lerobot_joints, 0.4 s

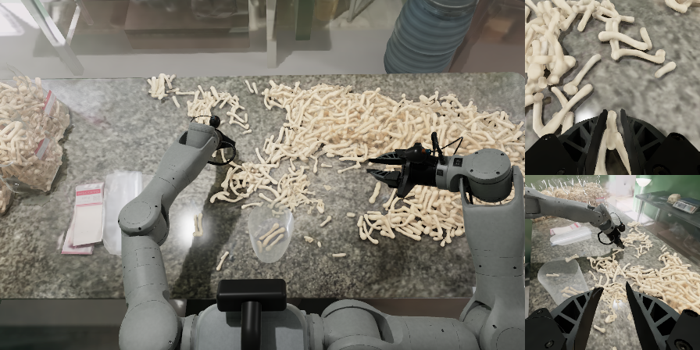R joints -124 -2 147 -95 55 34 78, 398 -294 371, 38 75 -54, 89 -45 0, 32. L joints 16 -70 -4 -43 -92 45 13, 689 140 34, 52 -12 -84, -25 -97 -1, 20. Camera -23 -37 1195, 44 2 -90, 0 -100 -2
{"right_j1.pos": -124.3, "right_j2.pos": -1.8, "right_j3.pos": 147.4, "right_j4.pos": -95.0, "right_j5.pos": 55.2, "right_j6.pos": 34.0, "right_j7.pos": 77.6, "right_grip.pos": 39, "left_j1.pos": 15.9, "left_j2.pos": -70.0, "left_j3.pos": -3.7, "left_j4.pos": -43.0, "left_j5.pos": -91.7, "left_j6.pos": 44.6, "left_j7.pos": 12.6, "left_grip.pos": 25}

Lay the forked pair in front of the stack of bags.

{"right_j1.pos": -124.3, "right_j2.pos": -1.8, "right_j3.pos": 147.4, "right_j4.pos": -95.0, "right_j5.pos": 55.2, "right_j6.pos": 34.0, "right_j7.pos": 77.6, "right_grip.pos": 40, "left_j1.pos": 16.0, "left_j2.pos": -69.4, "left_j3.pos": -0.6, "left_j4.pos": -44.5, "left_j5.pos": -96.1, "left_j6.pos": 40.7, "left_j7.pos": 15.1, "left_grip.pos": 23}
